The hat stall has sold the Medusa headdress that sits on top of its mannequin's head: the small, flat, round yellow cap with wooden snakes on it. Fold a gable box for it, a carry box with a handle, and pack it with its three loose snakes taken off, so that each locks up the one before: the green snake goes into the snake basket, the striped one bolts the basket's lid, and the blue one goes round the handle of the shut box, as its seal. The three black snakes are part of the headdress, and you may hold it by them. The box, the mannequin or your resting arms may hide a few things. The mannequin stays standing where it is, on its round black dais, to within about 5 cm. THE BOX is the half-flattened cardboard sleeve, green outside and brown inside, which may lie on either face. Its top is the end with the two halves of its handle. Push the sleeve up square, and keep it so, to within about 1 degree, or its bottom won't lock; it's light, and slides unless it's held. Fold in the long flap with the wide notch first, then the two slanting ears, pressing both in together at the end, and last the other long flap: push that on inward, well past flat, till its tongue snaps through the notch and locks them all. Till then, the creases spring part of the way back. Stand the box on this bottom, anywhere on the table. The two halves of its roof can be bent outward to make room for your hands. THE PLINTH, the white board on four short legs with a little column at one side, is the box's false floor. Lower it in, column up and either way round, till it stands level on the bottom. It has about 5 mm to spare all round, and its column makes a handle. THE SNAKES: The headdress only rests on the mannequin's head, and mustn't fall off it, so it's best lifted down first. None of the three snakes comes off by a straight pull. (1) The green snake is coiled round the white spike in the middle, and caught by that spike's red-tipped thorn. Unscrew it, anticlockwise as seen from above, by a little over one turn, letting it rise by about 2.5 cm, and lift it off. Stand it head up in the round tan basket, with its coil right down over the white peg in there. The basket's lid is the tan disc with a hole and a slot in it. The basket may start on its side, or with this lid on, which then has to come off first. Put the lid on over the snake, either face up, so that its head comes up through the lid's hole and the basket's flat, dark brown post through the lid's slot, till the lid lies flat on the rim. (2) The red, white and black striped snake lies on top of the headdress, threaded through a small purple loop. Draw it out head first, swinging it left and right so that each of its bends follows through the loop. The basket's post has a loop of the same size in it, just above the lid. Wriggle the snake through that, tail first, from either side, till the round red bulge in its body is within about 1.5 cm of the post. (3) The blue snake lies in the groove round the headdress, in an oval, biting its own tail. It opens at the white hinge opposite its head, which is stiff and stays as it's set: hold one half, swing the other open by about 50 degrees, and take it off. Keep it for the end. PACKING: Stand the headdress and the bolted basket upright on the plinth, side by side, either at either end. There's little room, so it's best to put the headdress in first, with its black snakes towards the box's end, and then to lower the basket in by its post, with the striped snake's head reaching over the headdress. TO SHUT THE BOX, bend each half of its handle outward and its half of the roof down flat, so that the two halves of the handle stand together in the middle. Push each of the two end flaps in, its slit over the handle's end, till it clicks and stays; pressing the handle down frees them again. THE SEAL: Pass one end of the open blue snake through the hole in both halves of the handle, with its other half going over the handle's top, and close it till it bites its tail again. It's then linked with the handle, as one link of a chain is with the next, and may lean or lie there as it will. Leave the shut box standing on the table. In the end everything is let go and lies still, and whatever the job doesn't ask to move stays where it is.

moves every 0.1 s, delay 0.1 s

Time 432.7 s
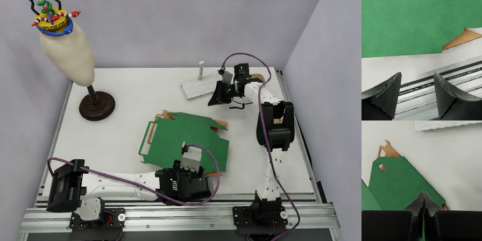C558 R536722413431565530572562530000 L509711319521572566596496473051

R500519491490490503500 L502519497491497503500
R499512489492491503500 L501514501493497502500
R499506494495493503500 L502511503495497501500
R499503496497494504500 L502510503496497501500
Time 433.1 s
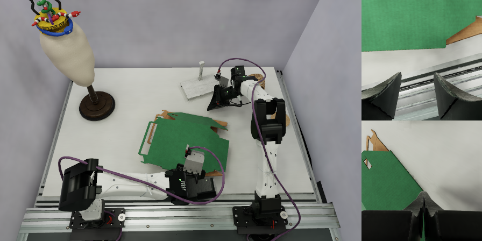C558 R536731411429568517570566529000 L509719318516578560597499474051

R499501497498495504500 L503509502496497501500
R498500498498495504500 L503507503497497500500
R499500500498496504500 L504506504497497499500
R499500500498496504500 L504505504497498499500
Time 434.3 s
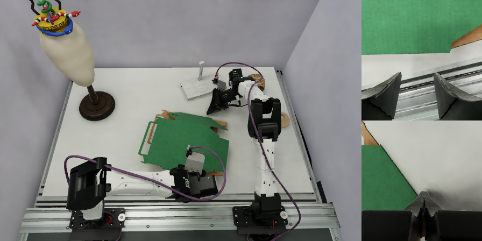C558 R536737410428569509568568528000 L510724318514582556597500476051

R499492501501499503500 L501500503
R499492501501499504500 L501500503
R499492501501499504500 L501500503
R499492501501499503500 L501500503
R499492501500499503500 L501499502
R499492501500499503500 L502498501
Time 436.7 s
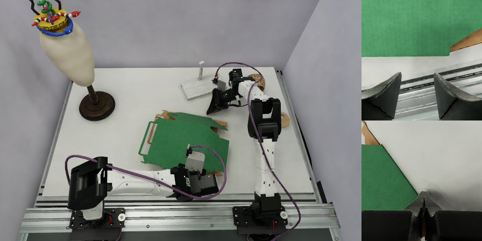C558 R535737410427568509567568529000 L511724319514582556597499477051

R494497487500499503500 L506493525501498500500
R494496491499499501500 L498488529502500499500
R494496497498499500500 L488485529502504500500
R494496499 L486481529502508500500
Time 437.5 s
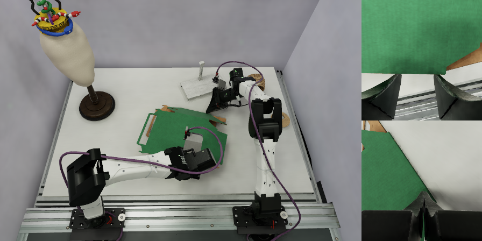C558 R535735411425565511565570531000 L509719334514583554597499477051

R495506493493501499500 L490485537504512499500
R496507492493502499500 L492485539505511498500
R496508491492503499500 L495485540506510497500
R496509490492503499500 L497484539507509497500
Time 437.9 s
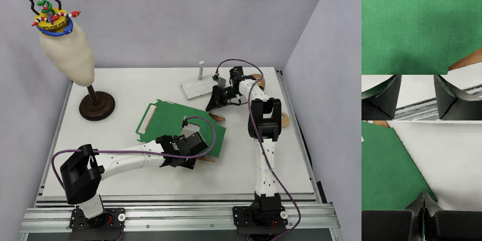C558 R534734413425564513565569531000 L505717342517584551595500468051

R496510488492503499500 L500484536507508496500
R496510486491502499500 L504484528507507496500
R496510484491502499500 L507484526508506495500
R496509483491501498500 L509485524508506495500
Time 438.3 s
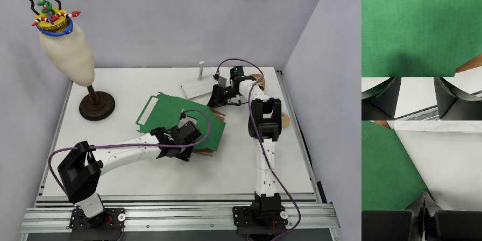C558 R534734415424564516565570531000 L502716349519585549593501463051

R496509483491501498500 L510485524507505495500
R496507482490501498500 L510486524507505494500
R496507482490501498500 L511487523507505494500
R496507482490501498500 L511489522506505495500
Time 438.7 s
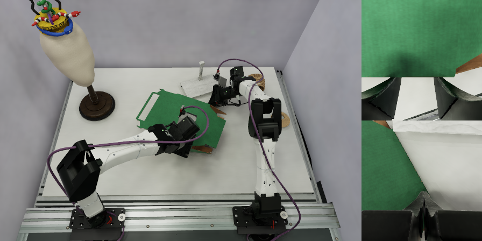C558 R534734415424563516565570530000 L501715353520584550592501461051

R496507482491501498500 L510490521506505495500
R496507482491501498500 L511490519506504495500
R496507482491501498500 L511490516506504495500
R496504484492501498500 L511491513506503496500
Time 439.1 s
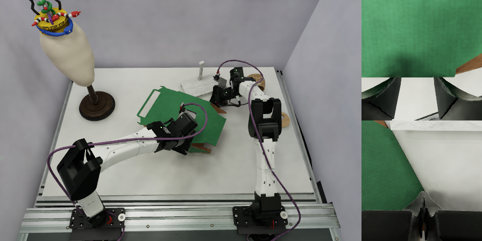C558 R534736415425564516565570529000 L501715355522584550591500459051

R496502485492501498500 L511491512505503496500
R496501486493500498500 L511491512505503496500
R496501486493500498500 L510492511505503496500
R496501486493500498500 L510492511505503496500
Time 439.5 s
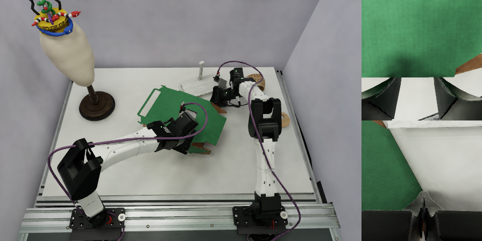C558 R534736414425564515565570528000 L501715356522583550591500459051

R496501486493500498500 L510492510505503496500
R496501486493500498500 L510492510505502496500
R496501486493500498500 L510492510505502496500
R496501487493500498500 L510492510505502496500
R496501487494500498500 L510492510505502496500
R496501488494500498500 L510492510505502496500
R496500489495500499500 L509492510505502496500
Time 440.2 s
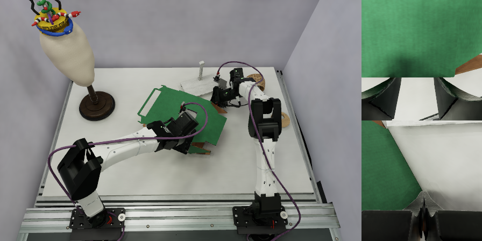C558 R535736414425564515566570527000 L502714356523583551591500458051

R495500489495500499500 L507493509504502497500
R495500489495500499500 L505495506503501498500
R495500489495500499500 L503496504
R495500489495500499500 L502497503
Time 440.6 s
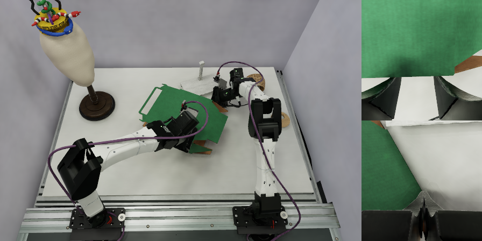C558 R535736414425565515566570527000 L503713358525581553590499457051

R495500489495500499500 L502498503
R495499491496500499500 L501499502
R495496494 L501499502
R496496495
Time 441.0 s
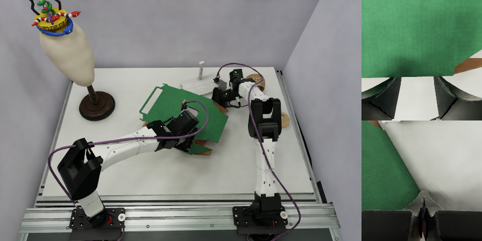C558 R535737412426566513567571523000 L504713358526581553590499457051

R496496496
R497496497
R497496497
R497496497
R510491503501504501500 L499491496500500500519
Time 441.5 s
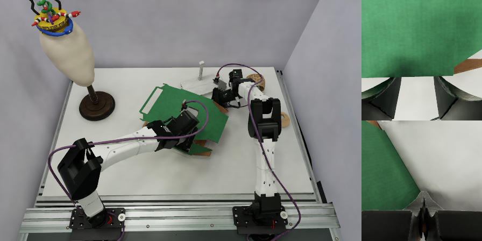C558 R534737412426566512567571523000 L504713358526581553590499457051

R523486509501509503500 L497483490499499501519
R532483514502513503500 L496478486498499501515
R542480512503518505500 L494474490496499502500
R551478511505523506500 L490472494493499504500
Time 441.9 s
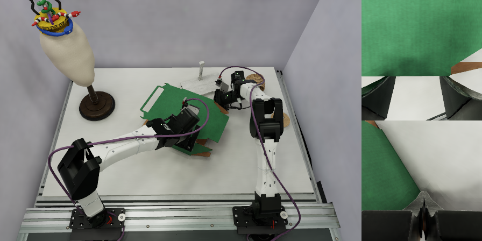C558 R537737409426566513567573514000 L505709359527580554590499457069

R540478513508518505500 L488480492493499505500
R539476514510519505500 L488492503491500506500
R538476516511520505500 L483511511487501510500
R529480512510516505500 L483519507486502511500
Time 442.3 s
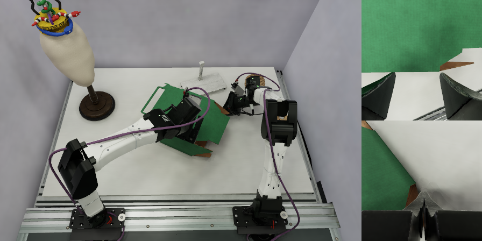C558 R549736405428565524566575497000 L507699362529579554590497458069

R534479509510518505500 L485517511486503510500
R538479509512521505500 L486513510486506509500
R534484494510523507500 L490507516486506508500
R530485491511523507500 L489508519487506508500
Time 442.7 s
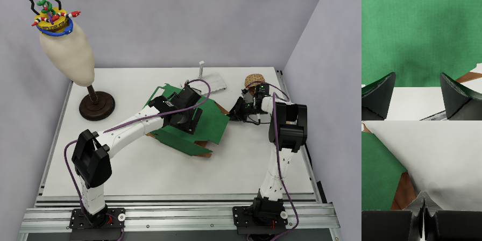C558 R556736399431563534562577483000 L506701372524584548590499457069

R523485499513519506500 L487512508486505509500
R511487507514514504500 L487513497486506509500
R504488514515510502500 L488511491487505508500
R501489514515508501500 L489508490488504506500
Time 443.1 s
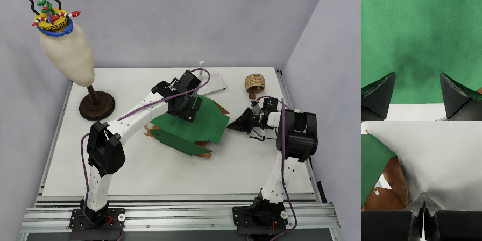C558 R559737390434560545553580471000 L505702382522587544589500455069

R501489514514507500500 L489507490489503506500
R501488515514506499500 L489508489490502505500
R501489515513505498500 L490509488490502505500
R501491514512505498500 L490509487490502505500
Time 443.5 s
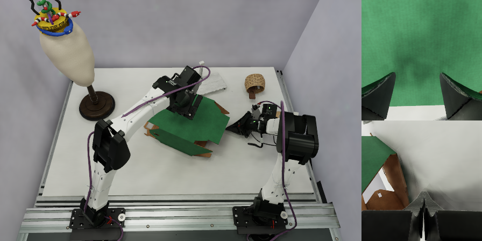C558 R558738388435557550549582470000 L505702385521588541588500453069

R501492514511505498500 L491508489490502505500
R501493513510505498500 L491507489491502505500
R502494513510504498500 L490508487491502505500
R504494513509503497500 L490508484491501504500
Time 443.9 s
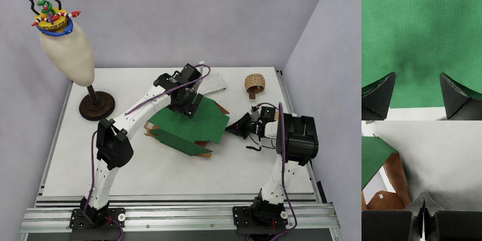C558 R556738387436555554547583471000 L505702387521589540588501452069

R505494514509502497500 L490507483491501504500
R506494514508502496500 L491507484492501503500
R506494513508502496500 L492506485492501503500
R506494513508502496500 L492507485492501503500
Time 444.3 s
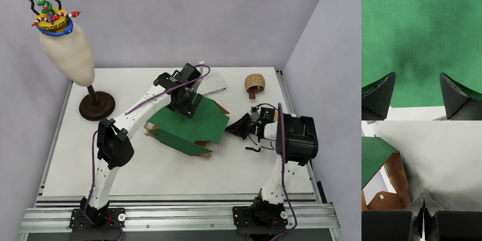C558 R555738387436555554547583471000 L504702387520590539588501452069

R506494513508502496500 L492507484492501503500
R506494513508502496500 L492507484492500503500
R506494513508502496500 L492507484492500504500
R506494513508502497500 L492507484492500504500
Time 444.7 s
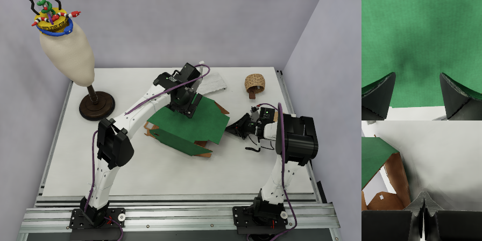C558 R555738387437555555547583471000 L504702387521590539588501452069

R506494512508501497500 L492507484492500503500
R506494512507501497500 L492508484493500503500
R506494512507501497500 L492507484493500503500
R506494512507501497500 L492507484493500503500
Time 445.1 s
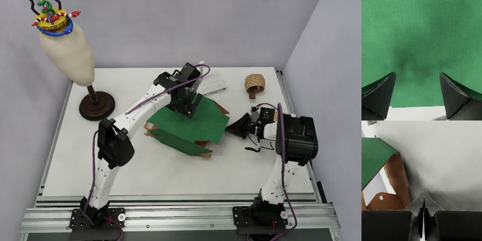C558 R555738388437555555547583472000 L504702387521590538588501452069

R506494512507501497500 L492507484493500503500
R506494512507501497500 L492507484493500503500
R506494512507501497500 L492508484493500503500
R506494511507501498500 L492507484493500503500
R505495510506501498500 L493506486494500503500
R504495507505500499500 L495502489495500502500
R503496505503500499500 L496501490496500502500
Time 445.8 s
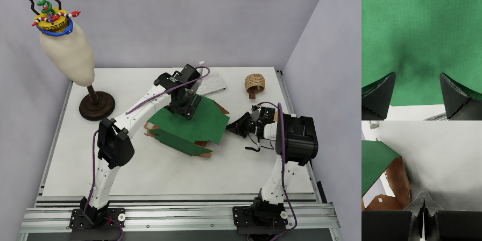C558 R556737389439554558549583474000 L503704385519592536587501451069

R502497504 L496501491496500501500
R502497503 L497500492497500501500
R502496503 L498500493
R502496503 L498500493
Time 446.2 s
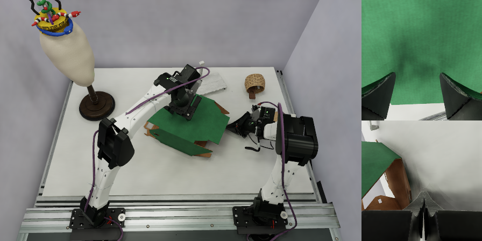C558 R557737390439554558549583474000 L503704384518592534587501451069

R502496503 L498500493
R498495503 L496507490496500502500
R494495503 L495514488494500504500
R490494502502501500500 L493521485492500505500
R486493502 L493525484491501506500
R485486503503503506500 L493529482490501506500
R486481504503504511500 L493532482490501507500
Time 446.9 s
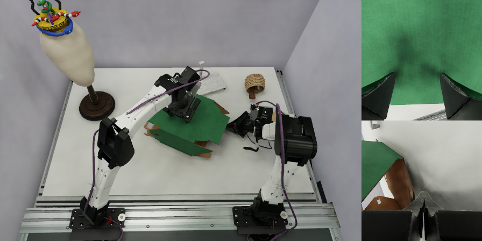C558 R554737390440554559550583476000 L502706383516593532587501451069

R486478506504507517500 L491538479488501509500
R483474508506509522500 L490545476486501510500
R478471510510509526500 L490545476486501510500
R474471511512508528500 L489545477486501510500
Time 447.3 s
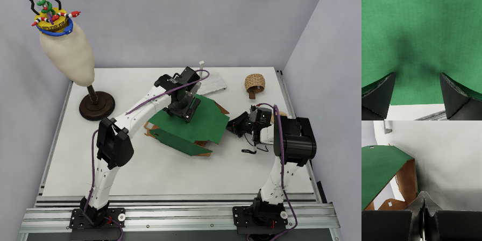C558 R551733391440545566539589474000 L502706383517593533587501451069

R473475512513505525500 L488545477485501511500
R473476512513503521500 L488545477485501511500
R474474514513502516500 L489545477485501511500
R475475515513501513500 L489545477485501511500
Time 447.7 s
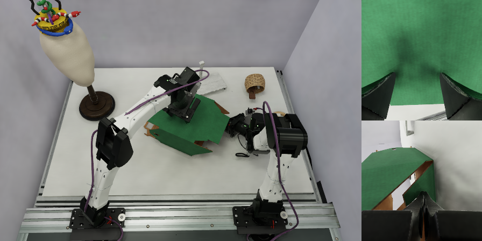C558 R544730393437528572519596480000 L502706383517593533587501451069

R495482503509499508500 L489545477485501511500
R513489492506497503500 L489544477485501510500
R525492484503495500500 L489544477485501510500
R537494480503490495500 L489544477485501510500
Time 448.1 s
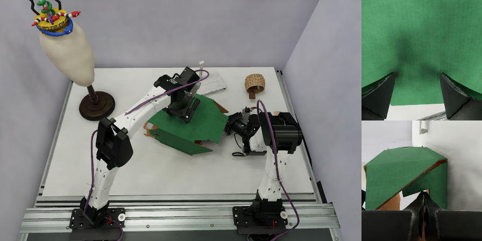C558 R542727394435520574513598485000 L502706383517593533587502451069

R543493481504485490500 L490545477485501510500
R535492490506479487500 L490545476485501510500
R525493498507476486500 L490544476485501510500
R514495508508474486500 L490545477485501510500
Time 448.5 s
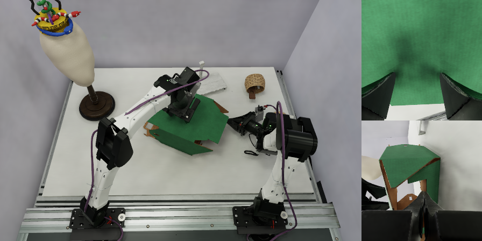C558 R556724392432522570523597492000 L502706383517593533587502451069

R508499510506474488500 L489545477485501510500
R506500510505474489500 L489545477485501510500
R507502510504476490500 L490544477485501510500
R505510501500481494500 L490545476485501510500
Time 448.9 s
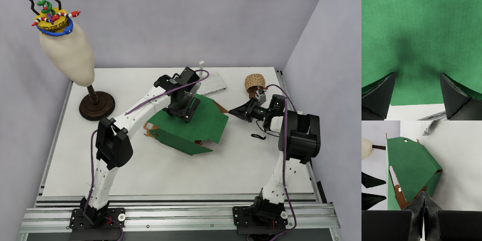C558 R560718401422526557539592512000 L502706383517593533587502451069

R498515495498482496500 L490545476485501510500
R492515492499483498500 L489545477485501510500
R492510495500484499500 L489545477485501510500
R489505495502486500500 L489545477485501510500
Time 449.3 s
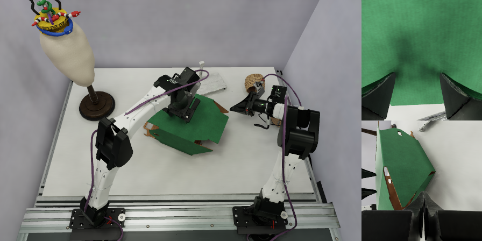C558 R561720405418531547545587521000 L502706383517593533587502451069

R486504493501487501500 L490545476485501510500
R483504492501488502500 L490545476484501510500
R483503494501489503500 L490545476485501510500
R485503495501490503500 L490544477485501510500
